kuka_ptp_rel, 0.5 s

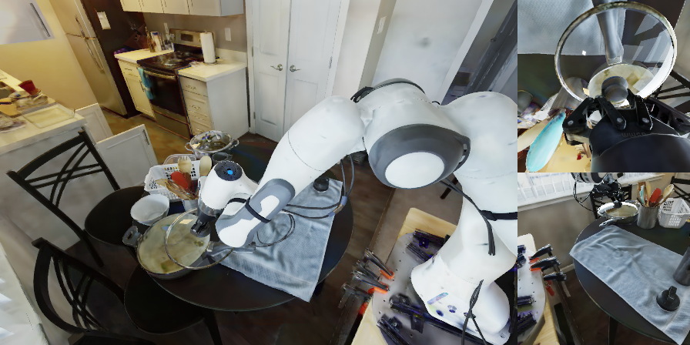R joints 34 45 -9 -101 7 172 6, 691 314 161, 41 12 -90, -29 96 0, 51. Camera 196 554 824, 51 -58 -63, -76 -65 -2

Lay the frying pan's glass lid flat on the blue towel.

PTP_REL {A1 -4.73, A2 -6.12, A3 1.51, A4 -11.95, A5 0.73, A6 5.95, A7 -2.13}
GRIP(12.0)
